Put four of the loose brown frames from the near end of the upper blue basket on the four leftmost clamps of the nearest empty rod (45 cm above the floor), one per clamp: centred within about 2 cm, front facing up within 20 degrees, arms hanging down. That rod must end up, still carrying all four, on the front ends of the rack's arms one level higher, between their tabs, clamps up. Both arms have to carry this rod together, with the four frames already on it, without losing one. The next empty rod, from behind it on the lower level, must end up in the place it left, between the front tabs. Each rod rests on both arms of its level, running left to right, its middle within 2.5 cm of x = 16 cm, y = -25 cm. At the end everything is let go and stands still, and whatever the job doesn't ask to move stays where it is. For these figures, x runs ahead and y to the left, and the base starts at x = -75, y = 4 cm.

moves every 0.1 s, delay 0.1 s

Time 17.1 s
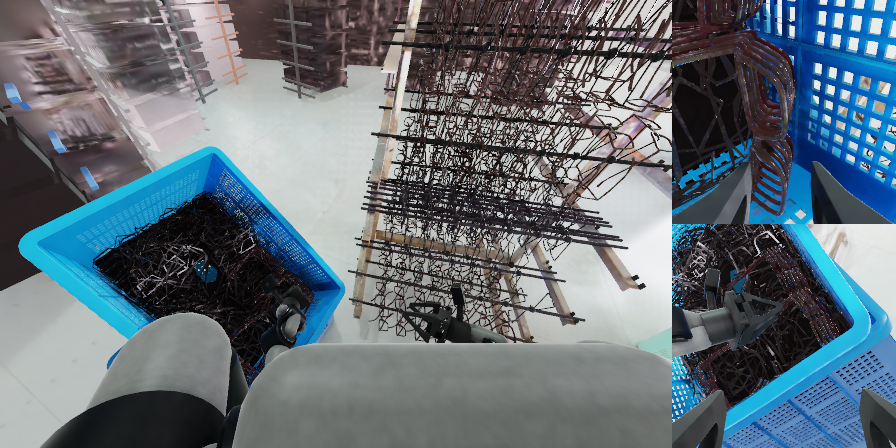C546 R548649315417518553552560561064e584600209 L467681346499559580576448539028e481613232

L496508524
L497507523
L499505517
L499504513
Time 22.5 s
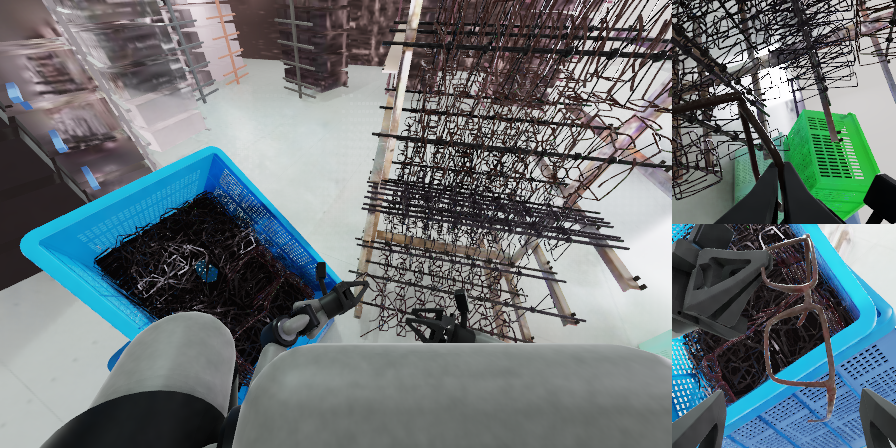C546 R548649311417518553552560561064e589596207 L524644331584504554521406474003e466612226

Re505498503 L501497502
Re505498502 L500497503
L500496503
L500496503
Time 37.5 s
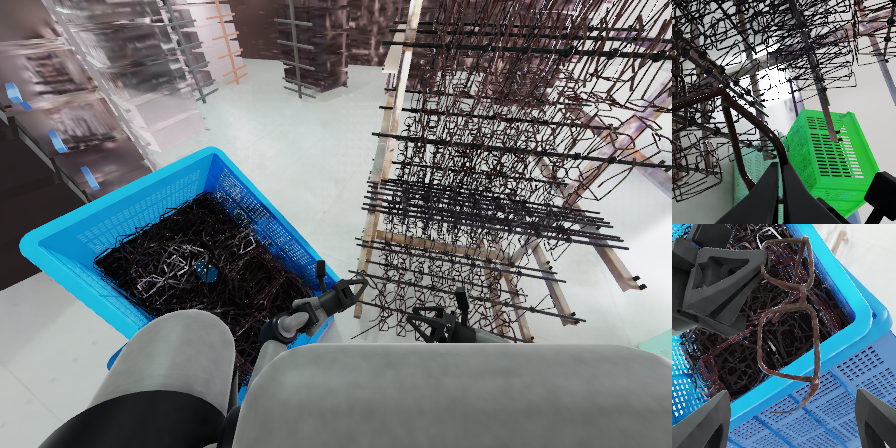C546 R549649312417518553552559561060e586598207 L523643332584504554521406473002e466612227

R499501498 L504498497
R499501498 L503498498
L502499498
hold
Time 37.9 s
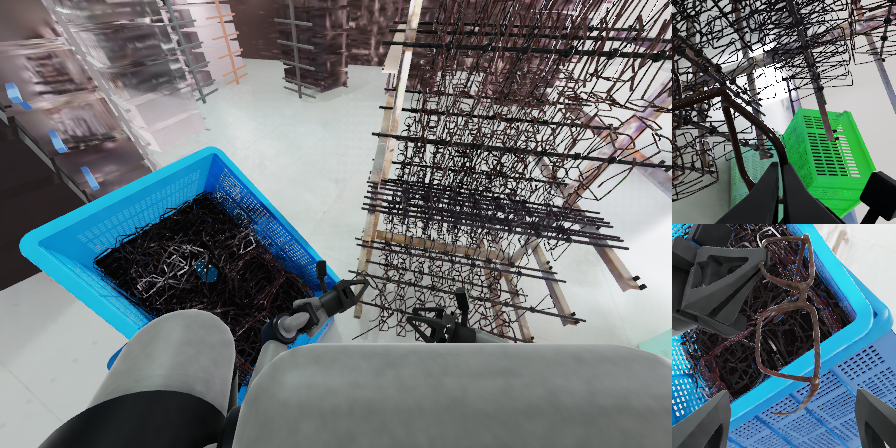C546 R549649312417518553552560561060e586598207 L524643332585503553520406473002e465612227

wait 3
R489503506498498504500
R479506511495497507500
R475503520497498505500
R480495530
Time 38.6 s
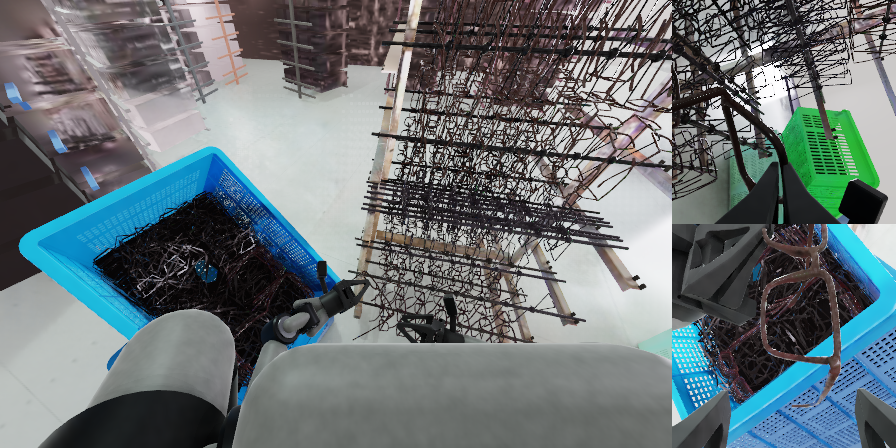C546 R542653310414516549545568558060e586599209 L524643332585503553520406473002e465612227

R482496526503501498500
R487500519502501498500
R492500516502501498500e502504514
R494498516503500498500e504502513
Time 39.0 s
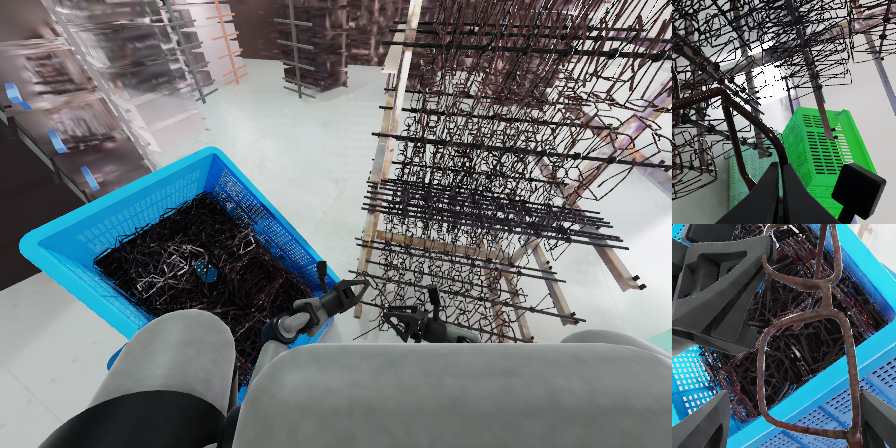C546 R534653316414514549544568558060e584602214 L524643332585502553520406473002e465612227

R499496513503500498500
R503495512503500498500
R503495510502501498495
R503495510502501498495
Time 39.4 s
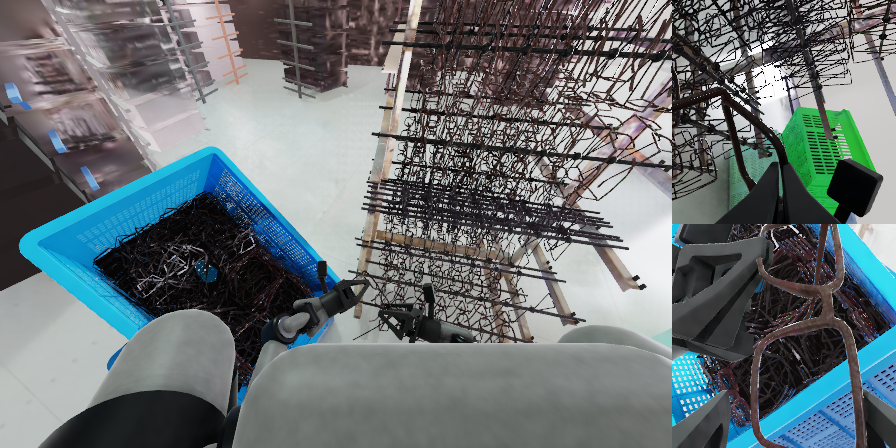C546 R532654317414514549544568558059e584603216 L524643332585502553520406473002e465612227

R503496509502500498492
R503496508502500498492
R502496507502500499492
R502498504501500499492
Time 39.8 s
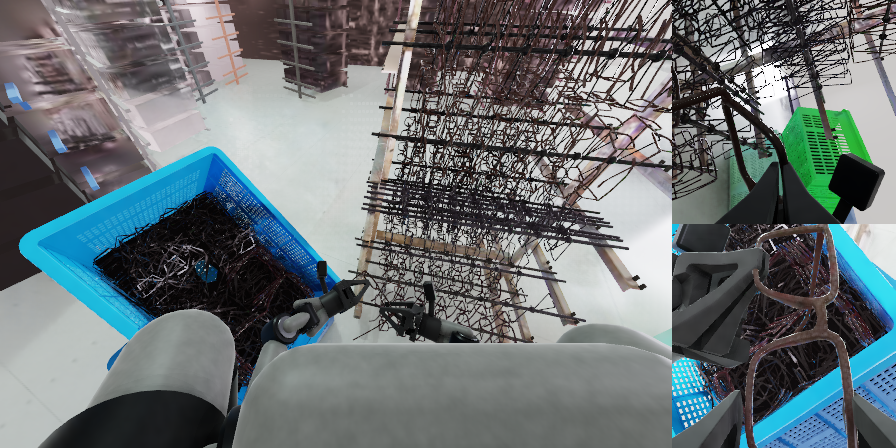C546 R533653319414514549545567559047e584603217 L524643332585502553520406473002e465612227

R501498502501500499492
R500499501501500500492
R500499501501500500492
R500499501500500500492
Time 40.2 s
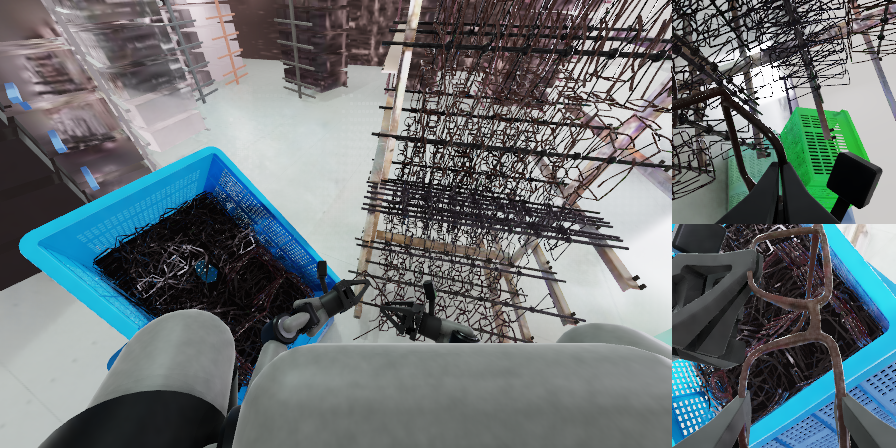C546 R533653319415515550546567559040e585603217 L524643332585502553519406473002e465612227

R500499500500500500495
R500499501500500500506
L499500500500499501527
L500500500500499501527
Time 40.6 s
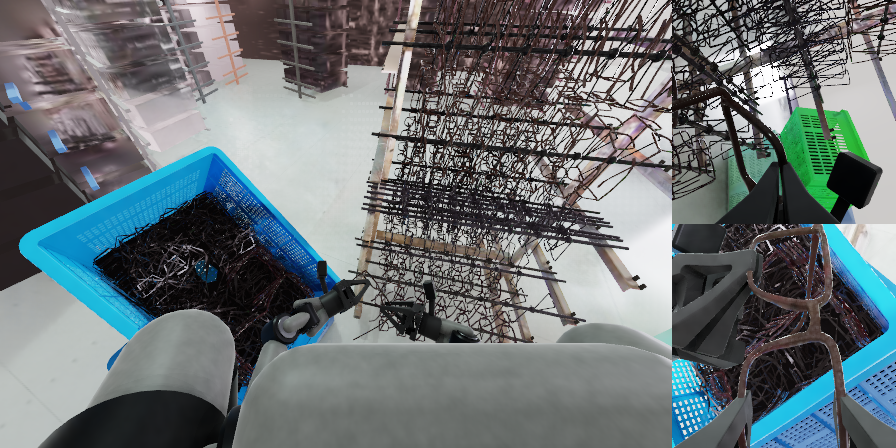C546 R533653320415515550546567559039e585603217 L524643332585502553519406473005e465612227

L500499501501500500519
hold
hold
hold
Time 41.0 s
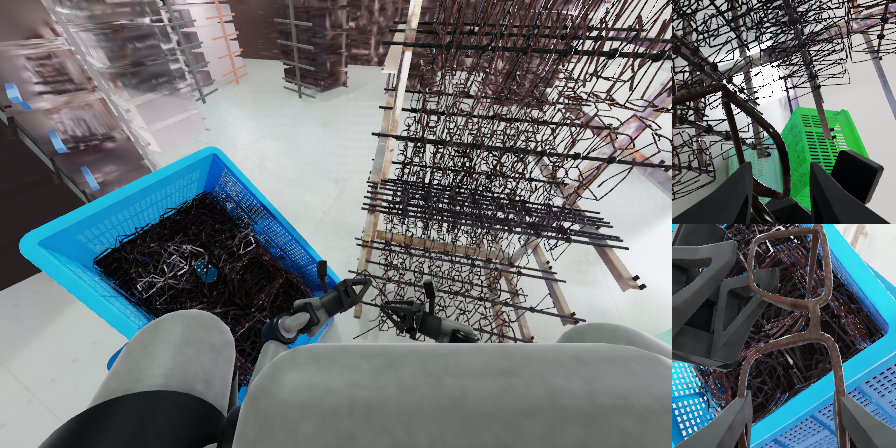C546 R533653320415515550546566559039e585603217 L524642332585502553519406472027e465612226

hold
L488500493
L477500486
R501500499500501499500 L470503487499497503500
R502500500501502499500 L473506490497495505500
R509499501502508495500 L475510497496491508500
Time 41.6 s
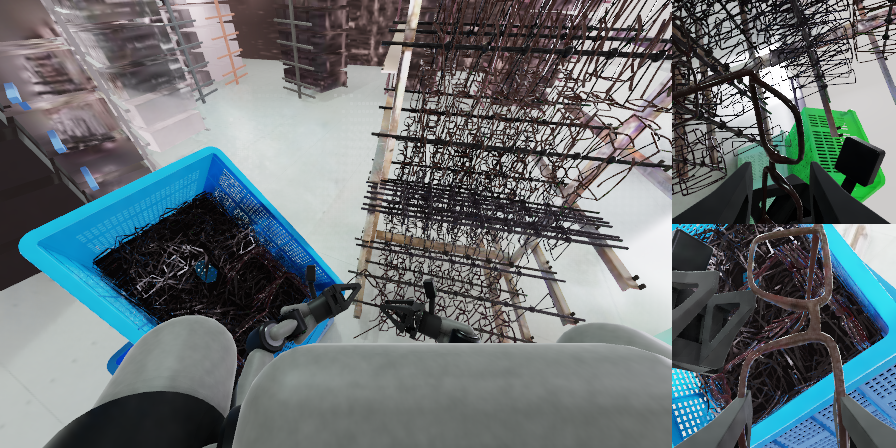C546 R533652320415515550546566559039e585603216 L516644328583505555523407473027e462610222

R516498502503514491500e498494480 L474515504495488511500
R517498499503517491500e496492476 L474516507496486512500e505498489
R515502495502516492500 L472515509497485513500e505498491
R517502495502516491500 L472516507496486513500
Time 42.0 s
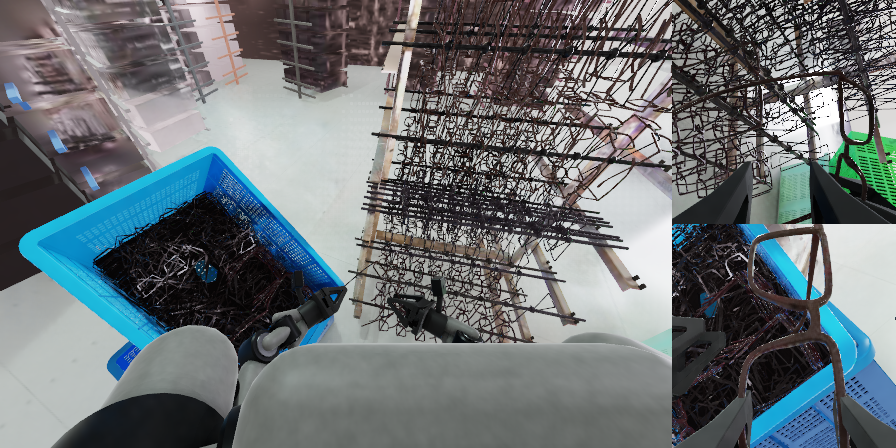C546 R540650324427520566564556553039e583602211 L506650330571521567541410484027e465610217

R517499497503516490500 L472517507495486512500
R517499498503517491500e494494483 L471515509496486512500
R518499498503517491500e497494487 L471514509497486513500
R515500497503515491500 L471515509496485513500
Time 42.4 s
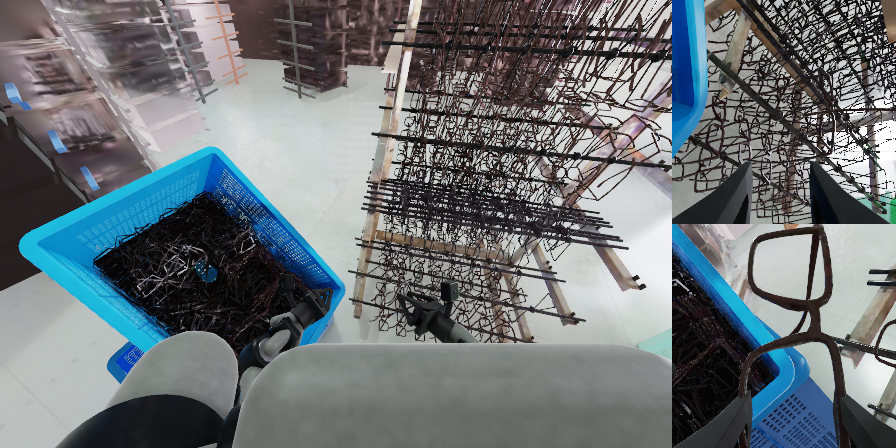C546 R548648325449525582582543538039e579600205 L495658333553537577558419499027e468609215

R514500496503515491500 L473516508496485512500e505501502
R515500497503517492500 L473518509496486512500e503502506
R515498498503517492500e500497496 L473524507495487512500
R514499498503516492500e507497501 L471522511496487512500
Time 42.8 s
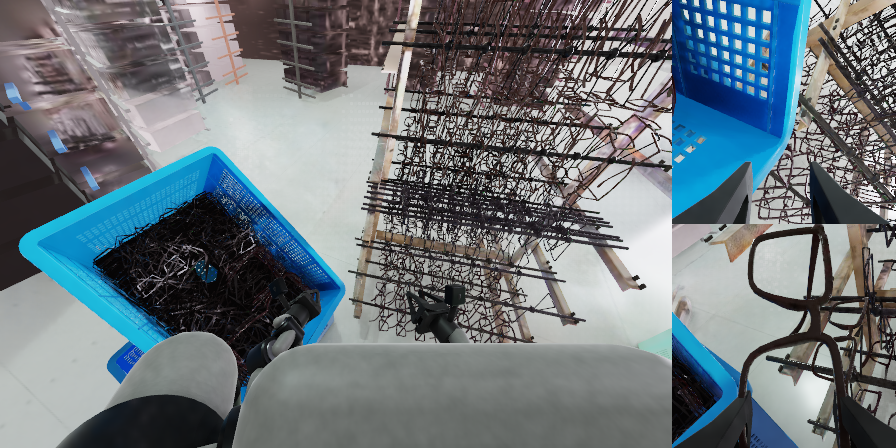C546 R555646326472525593593530520039e576600202 L483666335528549582571431517027e471610216

R512500500503513491500 L474521513497488511500
R509501501502509494500 L481515510498491507500
R513499509501509492500 L483514513498492506500
R519497516501512488500e493510513 L481518516498492507500
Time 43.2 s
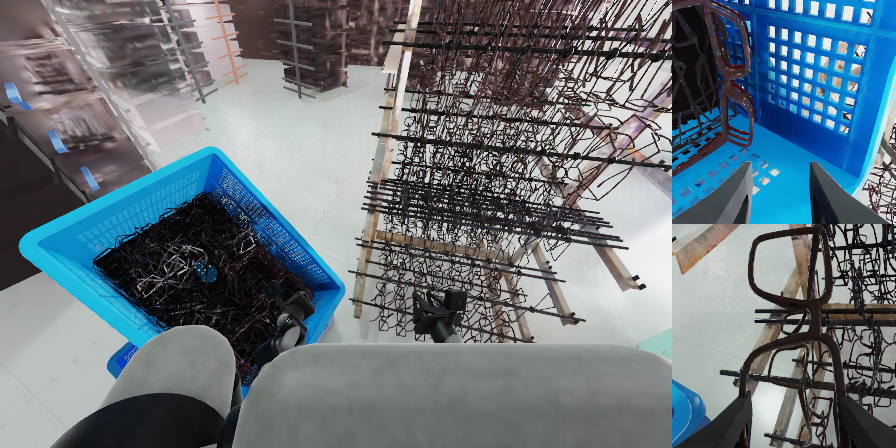C546 R559646326490524596598519505039e576600203 L474675339509556582576443531027e475612222

R518503526499511487500 L485514520499495505500e515505526
R515511531496508488500 L492507522e514503525
R510507524497505492500 L497502517
R507509520494503497500e477512515 L500500509
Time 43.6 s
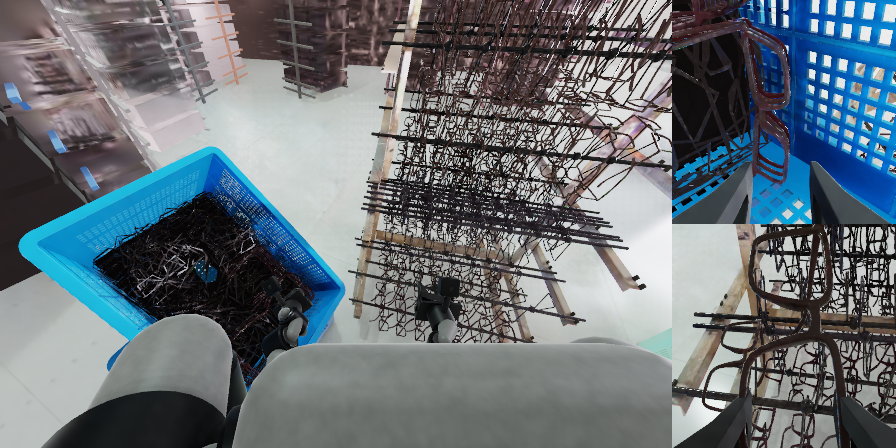C546 R566648335507528596600502492039e573605210 L470681345501558581577448536027e479613229

R505520519488502500500e473513516 L498500503
R506524520487502502500 L498500502
R504517520490501501500 L498499503e510500503
R504515516492501501500e484508519 L498498503e510500503
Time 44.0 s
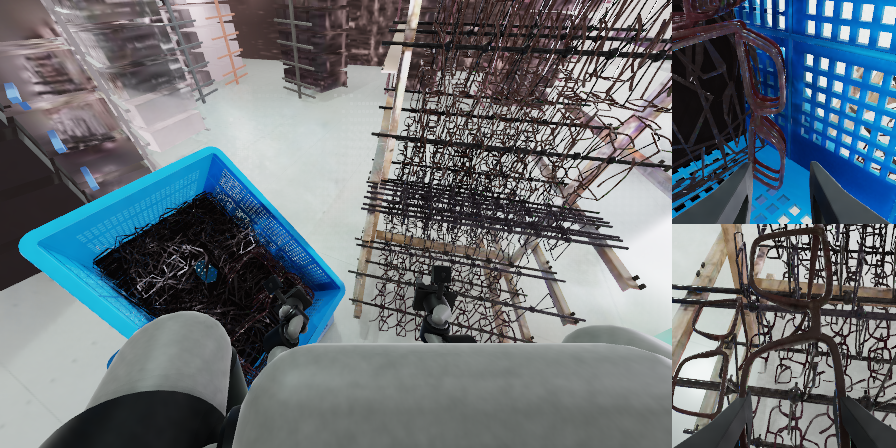C546 R568656342510542590599500489039e566609217 L470681346501558581577448536027e479613231

R501508509496501502500e480506510 L500498501
R501507507496501501500
R501510506495501500500
R503509508496501500500
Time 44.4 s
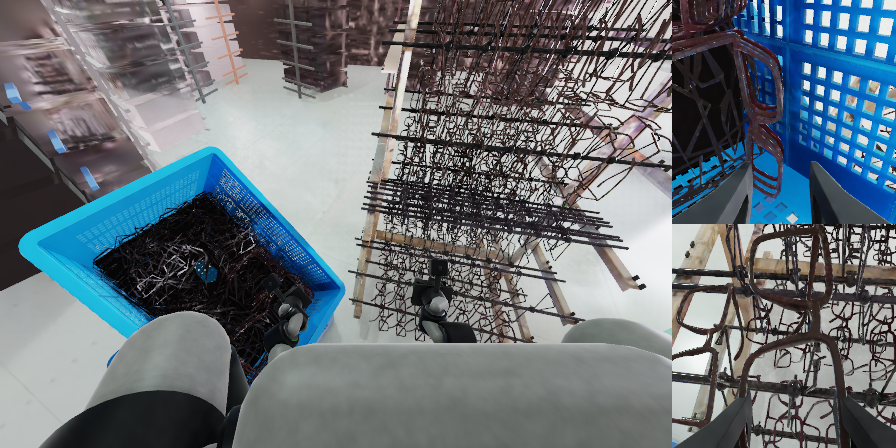C546 R568661345510550586599501488039e562611222 L469680347501557582577448536027e481613232

R502506508497500500500e486503510
R502506506497500500500e483503508
R501506505497501501500
R500507505497501501500
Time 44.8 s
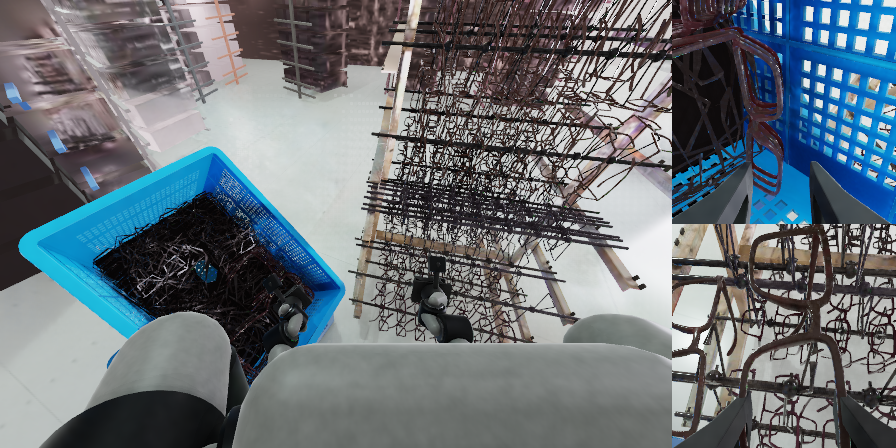C546 R569663348510554584599500488039e559612226 L470681347501558582577447536027e481613232

R501506506497500500500
R501503504
R501501502e493501502
Re493500501
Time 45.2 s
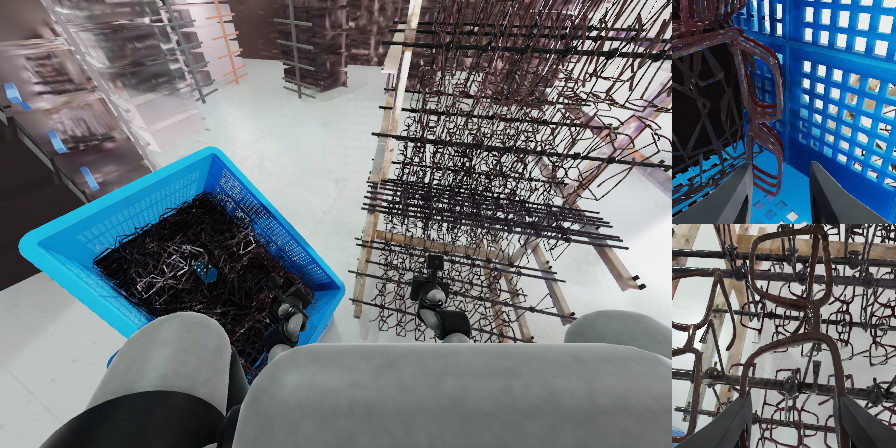C546 R569665349510556582599500488039e558613228 L469680347501558582577447536027e482613232

hold
R499503497
R499503497
R499502498
R499501499
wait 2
Re499500500 Le495500500
R499508500498500501500 L498505510
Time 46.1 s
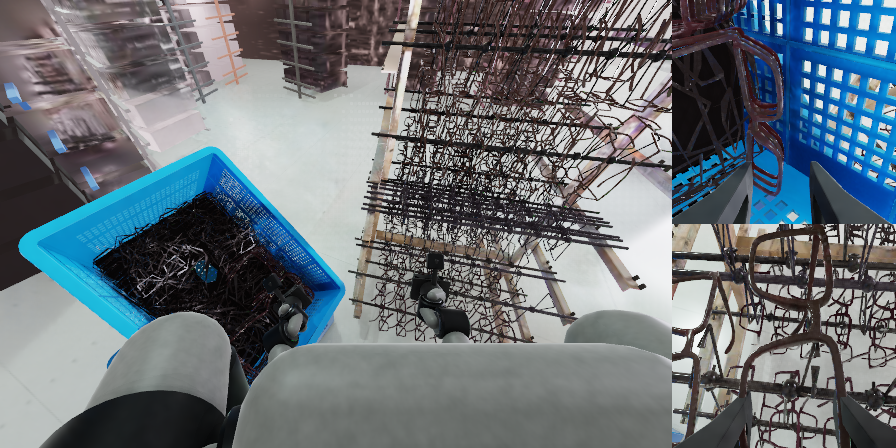C546 R570665350510556582599500488039e556613229 L469681347501558582577447536027e481613233

R499516500496501501500 L496510520
R500521498494501501500 L495509527
R502515504496501501500 L494505530501499500500
R503508507 L495506528
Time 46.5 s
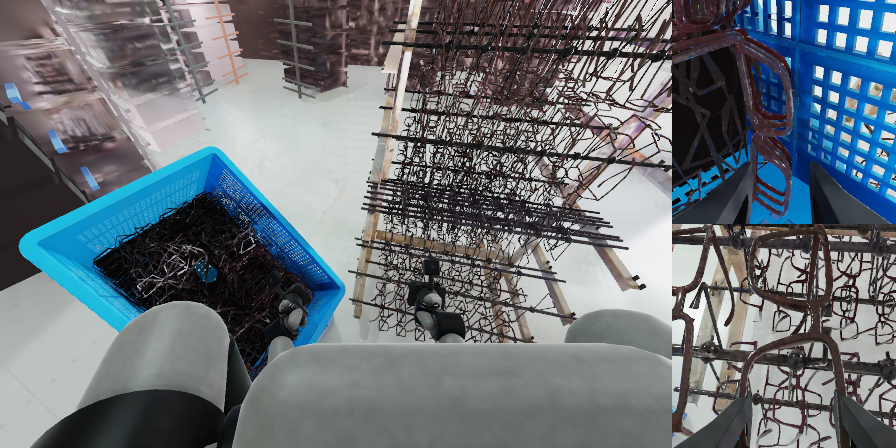C546 R568673348509562578599501487039e555613230 L468686352501559581577448537027e480614240

R502506506e493501507 L496506526
R502504504e492500505 L496504521
R502502504 L497502517
R502501503 L499500510
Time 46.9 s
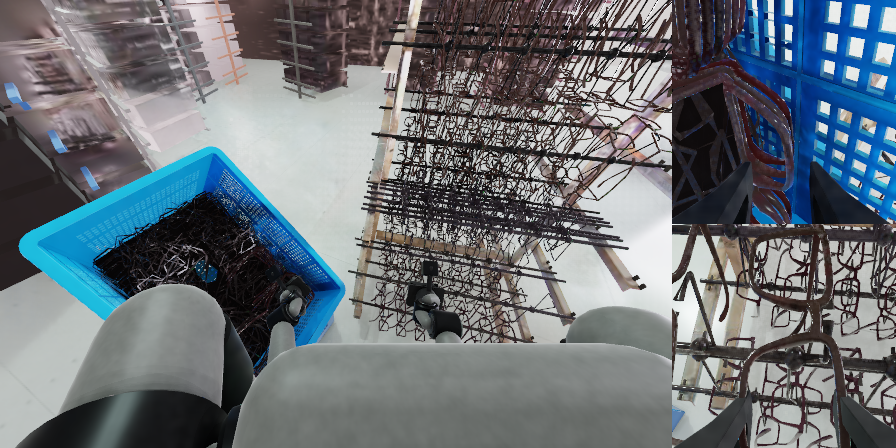C546 R569676348509563577599502487039e553614233 L467689360501559581577448537027e479613249

R502500503 L499498505
R502499502 L499498503
R502499502 L499498502
R502499502500500500522 L499498502500500500473
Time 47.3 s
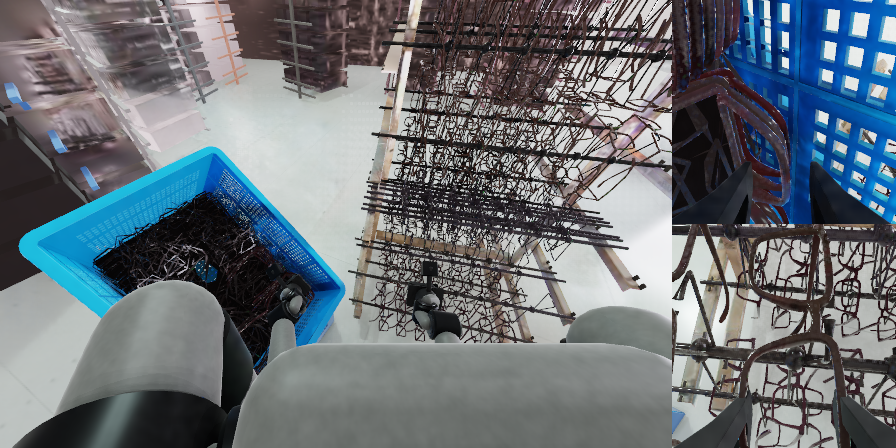C546 R569676349509563577599502486039e553614233 L467689362501559581577448537027e479612251

R502499502500500500522 L499498502500500500473
R502498503501500499514 L499499502500500500486e504499502
R501498502 L499499502500500500494e504499502
hold
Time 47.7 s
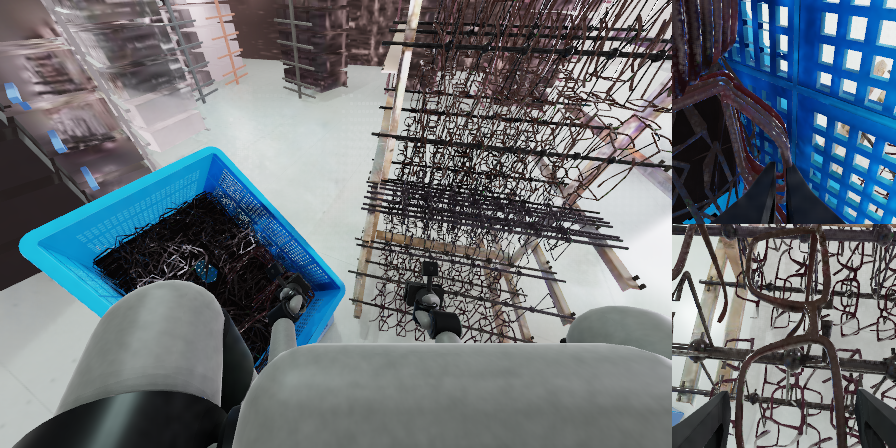C546 R569676349509563577599502486060e553614233 L467689362501559581577448537004e479612252

hold
hold
Re499500500 Le496500499
R499490491 L503495495496496503496
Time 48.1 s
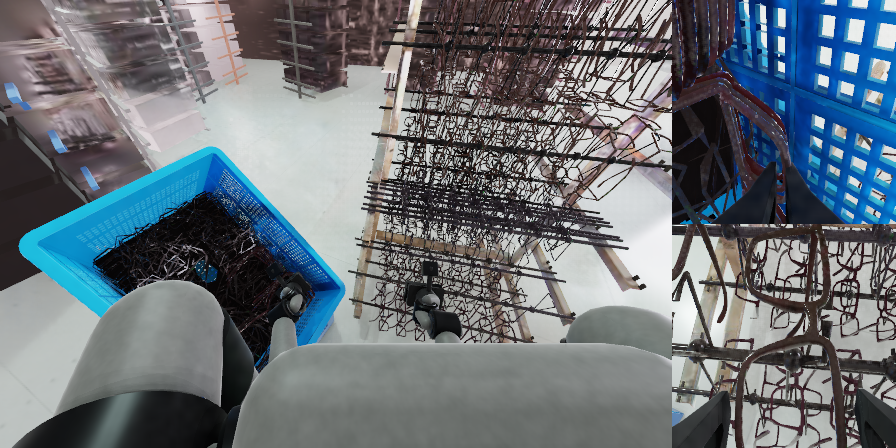C546 R569676349510562577599501487060e553614233 L467689362502559581576447537004e479612252

R499491490e498499488 L503495496497496503496e503501495
R498498490e498499491 L505497498e498500497
R495505475496499501500 L506499493495496502497
R495504477496499501500e498498482 L503499493495496503497e499500496
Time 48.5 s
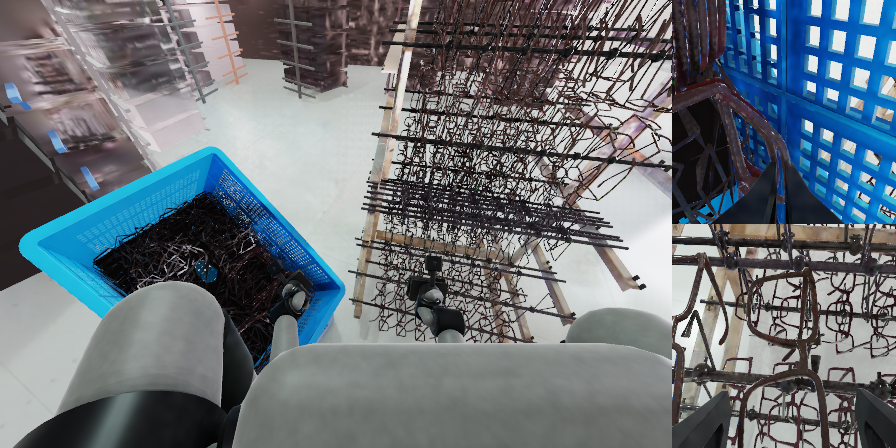C546 R570670349511559580599501486060e553613231 L467686362496561579577451542004e479613251

R493497474497499501500 L514487491
R493500481e498497483 L511490492e502502486
R493496475 L511488487
R493497474498497504500 L515483483500504496497
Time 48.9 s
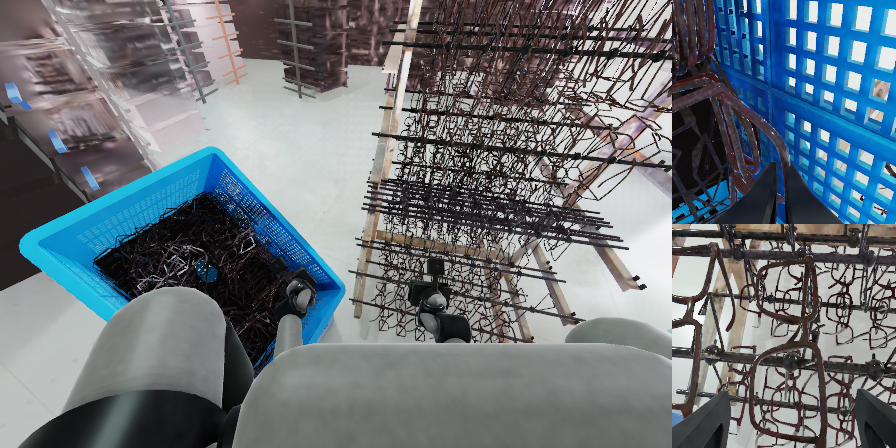C546 R569666344510560579599501487060e553613225 L470681360493562578577453544004e480613246

R490497473499494507500 L519472483502507492497
R491502476499493508500 L513474485503507493497e504500475
R492501478499492508500 L514475486502508493497
R490500479499490510500e519493480 L515474485502508491497
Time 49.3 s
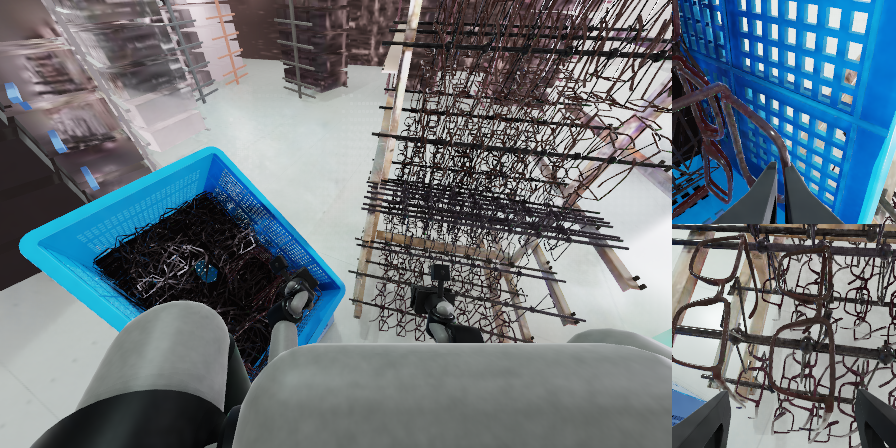C546 R566663338499559581600508495060e555611218 L476671355505561579576446536004e480614237

R490500480500491509500e521492482 L513472488503507491497e504499482
R490501479500490509500 L516475486503508492497
R487499478500489511500 L522476485503509490497
R491499481500491509500 L520480488503508491497
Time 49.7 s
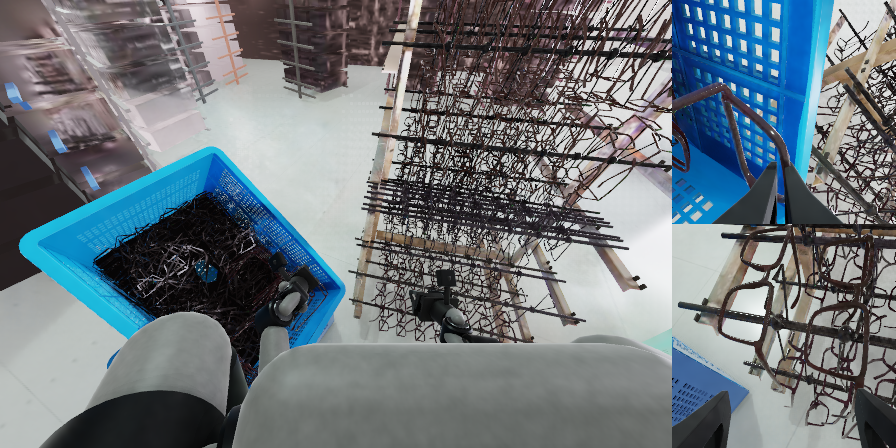C546 R563661333481556580597521509060e562609212 L482659350521556580573436525004e480613231

R487498480500490511500 L521485488504509491497e503498488
R485496477501487513500e521489484 L525487486505512488497e499498488
R486494475502486513500e524487484 L529489484505513487497
R486496474501486513500 L531490485505513487497
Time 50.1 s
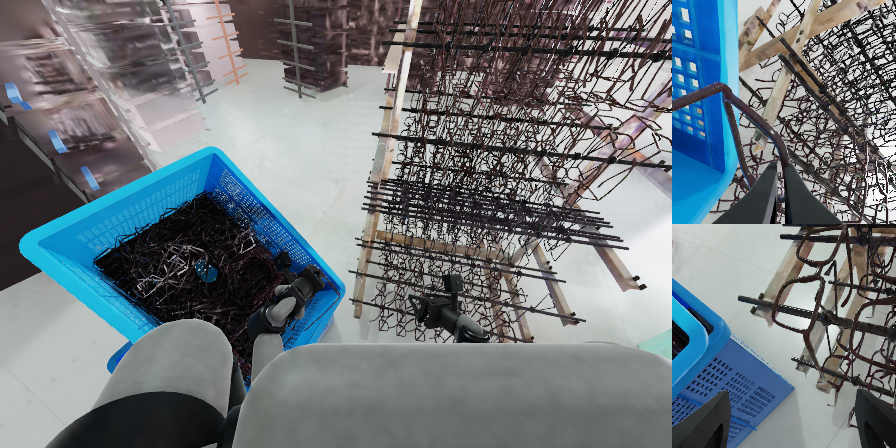C546 R560657328460548578591534525060e567606208 L491652346541545579565425510003e480613226

R485496474500486514500 L534492484504513487497
R486497474500486514500 L535493484504513487497
R486497474501486514500 L537493484505514486497
R487497474501486514500 L537495483504514486497e481498498
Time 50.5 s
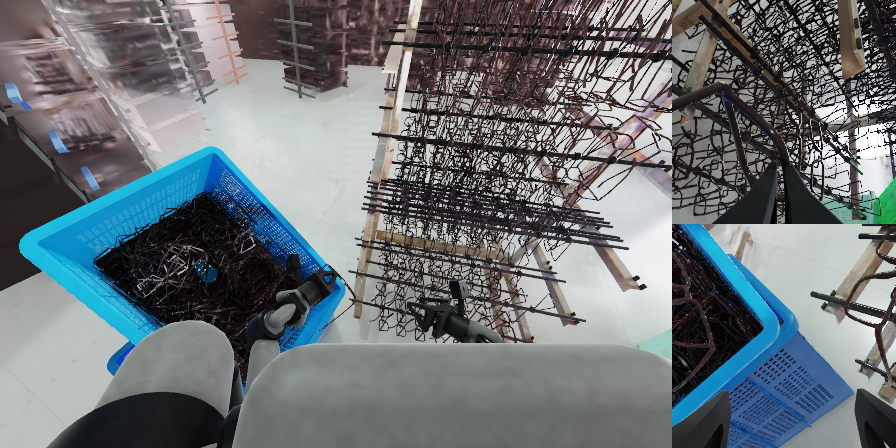C546 R554652322437536569576547545060e574603206 L503647341561530573551414493003e475612224

R488497476500488513500e517492497 L533495485504513488497e481498500
R491497479500490511500e515493498 L527494490505510490497
R491498482500491509500 L520494493504508492497
R495501487499495505500 L513497495502505495497
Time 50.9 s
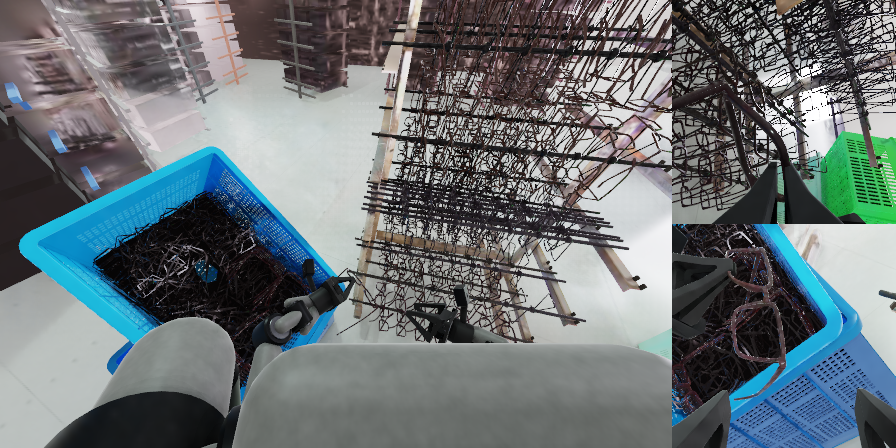C546 R550650315422523558559556558060e579601205 L515645335576516563535408481003e470612224

R497501492499497503500 L510497496501504496497
R497500494499498503500 L512496496502504495497
R498500494499498503500 L513497496502504495497
R498500494499499503500 L511498496501503496497
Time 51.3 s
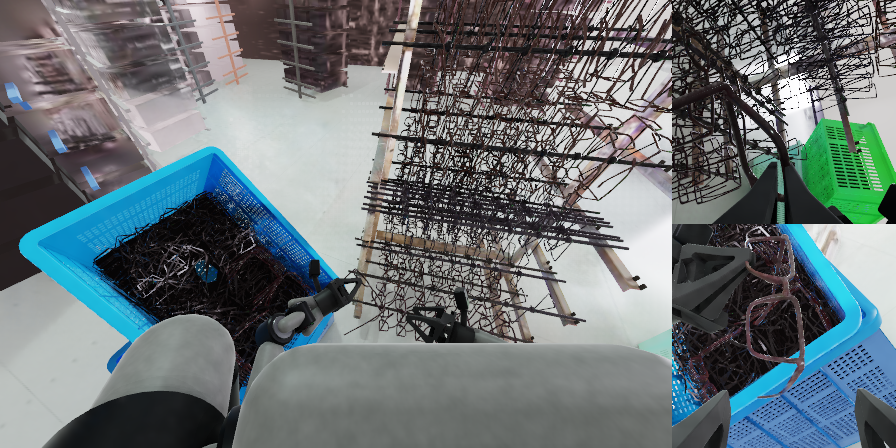C546 R549650313419520555555558560060e580600205 L519644333581510558528407476003e468612225

R498501494 L509498497501503497497
R498500494499499502500 L509497497502503496497
R497500494499498503500 L508498497502503496497
R498500494499498503500 L508499497501502497497
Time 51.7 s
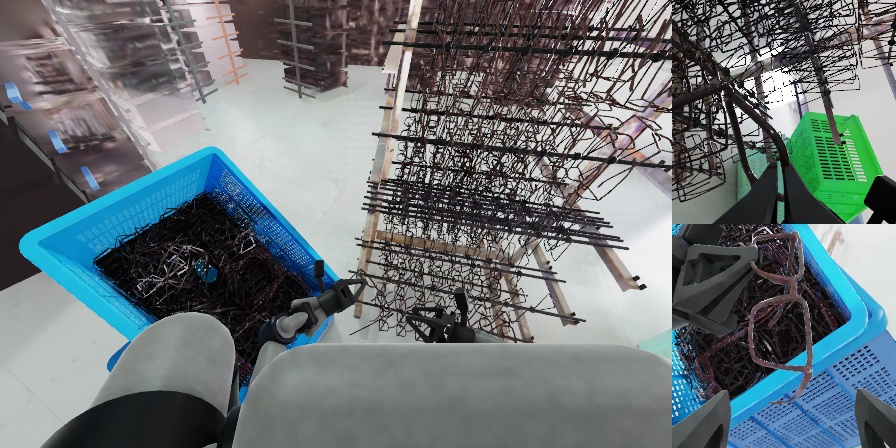C546 R549649312418519554553559561060e580600205 L522643332584505555522406474003e467612226

R499501495 L506499498
R498500496 L504499500e495499502
R499501497 Le495499502
R499501497
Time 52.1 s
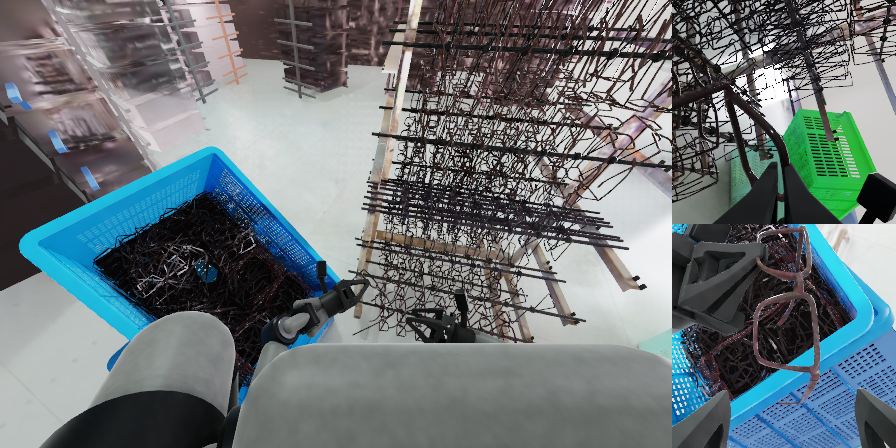C546 R549649312417518553552560561060e581600206 L524642332585502553520406472003e466612226

R499501497
R499500497
hold
hold
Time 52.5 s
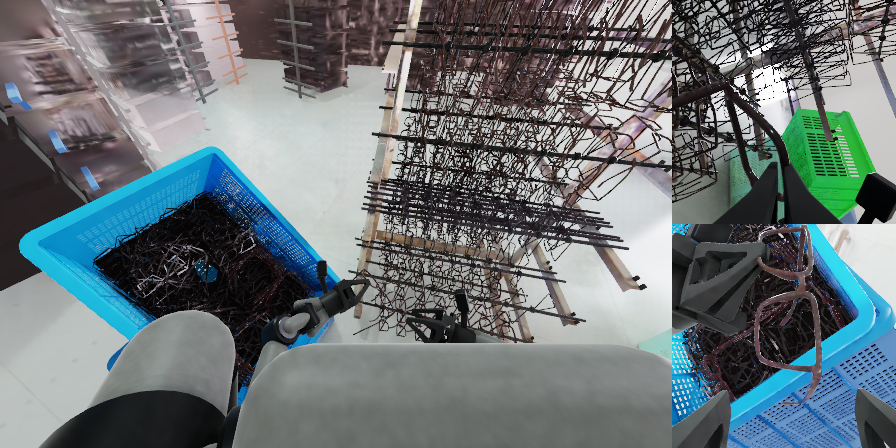C546 R549649311417517553551560561060e581600206 L524642332585502553520406472003e466612226

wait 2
R488500509500499499500
R476499518499497498500
R482499516500497497500
R487498520502500497500
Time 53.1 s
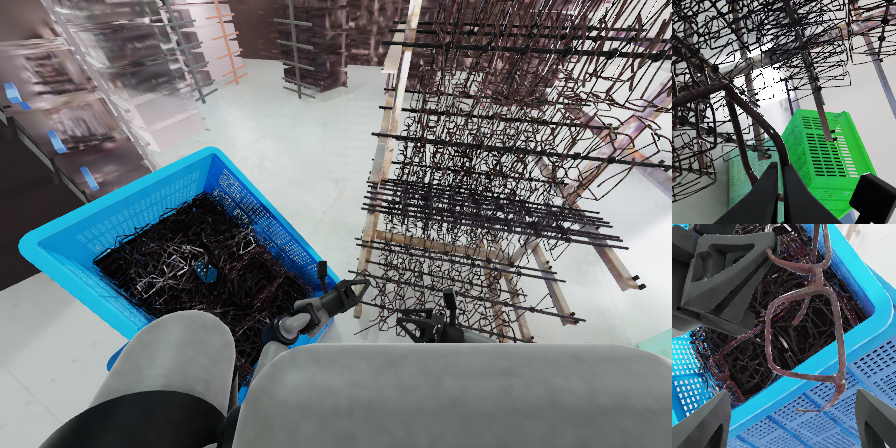C546 R542650313415518550549563561060e581601208 L524642332585502553520406472003e466612226

R480504520
R477503518e499507517
R488502516e502504515
R497501512
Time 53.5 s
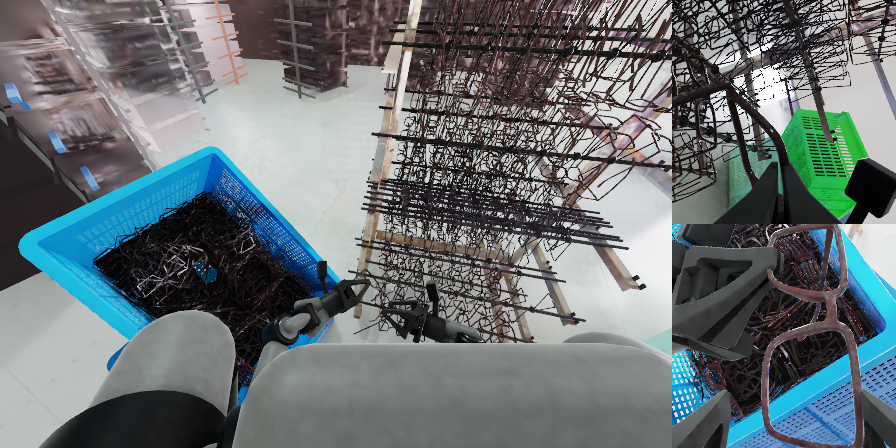C546 R534651318415518550549562561060e580603212 L524642332585502553520406472003e466612226

R500500507
R502500505501500498495
R501500505501500498495
R502500505501500498492
